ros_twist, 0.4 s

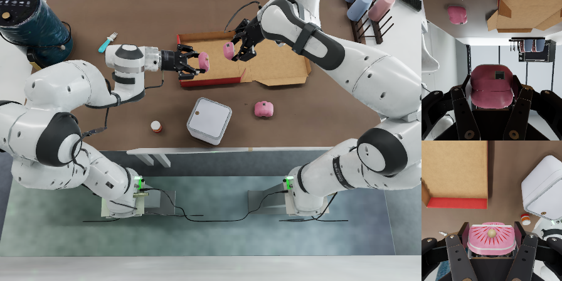R 427 -72 275, -4 55 -83, -100 -9 -1, 64. L 413 42 219, 7 -96 -26, 100 7 1, 64. Camera -156 16 1131, 27 0 -96, -1 -100 0

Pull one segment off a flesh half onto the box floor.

right_twist: {linear: {x: 0.001, y: 0.003, z: 0.000}, angular: {x: 0.00, y: 0.00, z: 0.00}}
right_gripper: {position: 0.024}
left_twist: {linear: {x: -0.001, y: -0.001, z: 0.000}, angular: {x: 0.00, y: 0.00, z: 0.00}}
left_gripper: {position: 0.024}
